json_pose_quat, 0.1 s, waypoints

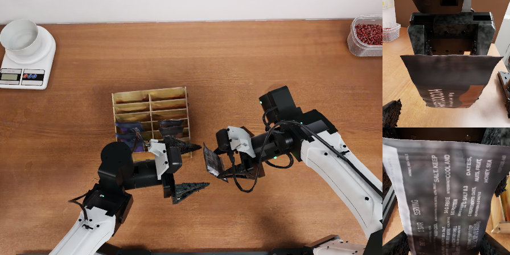R 210 -18 184, -18 84 -52, 98 13 -13, 50. L 203 24 203, 16 -98 -10, -97 -17 14, 83. Camera 15 35 901, 37 1 -93, -1 -100 -2
{"right": {"position": [0.210, -0.018, 0.184], "rotation": [0.404, -0.598, -0.634, -0.278], "gripper": 0.050}, "left": {"position": [0.203, 0.024, 0.203], "rotation": [0.469, 0.598, -0.440, 0.478], "gripper": 0.083}}

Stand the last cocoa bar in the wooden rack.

{"right": {"position": [0.208, -0.014, 0.185], "rotation": [0.421, -0.588, -0.631, -0.279], "gripper": 0.040}, "left": {"position": [0.208, 0.016, 0.209], "rotation": [0.472, 0.593, -0.439, 0.483], "gripper": 0.082}}
